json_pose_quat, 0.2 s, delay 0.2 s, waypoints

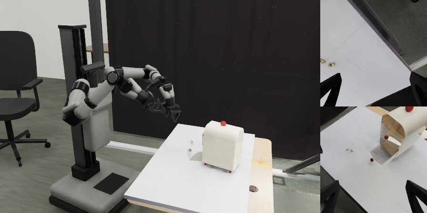R 583 -142 299, 51 62 -59, 77 -64 -1, 89. L 494 144 122, 5 8 -100, -86 50 0, 89. Base. Camera 1216 -1236 764, -47 81 -34, 87 50 0
{"right": {"position": [0.583, -0.142, 0.299], "rotation": [0.193, -0.810, -0.377, -0.407], "gripper": 0.089}, "left": {"position": [0.494, 0.144, 0.122], "rotation": [0.039, -0.498, 0.866, 0.022], "gripper": 0.089}, "base": [0.000, 0.000, 0.000]}

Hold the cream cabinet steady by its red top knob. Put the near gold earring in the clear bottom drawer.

{"right": {"position": [0.583, -0.141, 0.299], "rotation": [0.192, -0.811, -0.376, -0.405]}, "left": {"position": [0.495, 0.144, 0.123], "rotation": [0.037, -0.500, 0.865, 0.027]}, "base": [0.020, 0.007, -0.011]}
